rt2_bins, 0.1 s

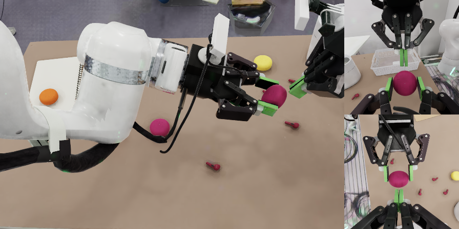R 397 -137 240, 7 49 -87, 99 -14 0, 3. L 402 -97 212, -13 -95 -28, -99 13 0, 49. Camera -12 18 694, 61 10 -78, 7 -99 -8

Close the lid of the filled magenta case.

0 128 125 128 128 128 127 167 128 134 127 128 128 128 226
